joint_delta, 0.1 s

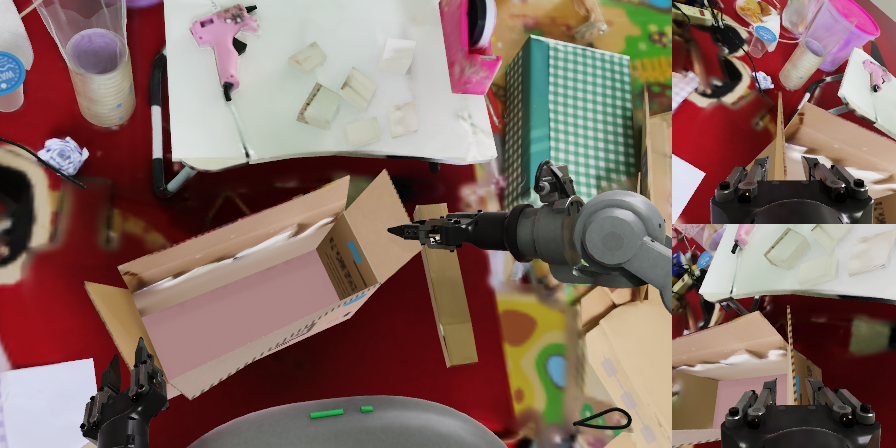R joints -28 33 -32 102 94 -37 9, 434 -102 250, 30 58 -76, 34 -81 -48, 32. L joints 117 -70 -31 -128 -59 7 -23, 275 261 260, 75 2 -66, 43 -77 47, 36. Camera 140 201 1079, 33 -23 -91, -8 -97 22

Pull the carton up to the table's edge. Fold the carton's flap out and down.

R527508462488507519500475 L479501502517494508497475
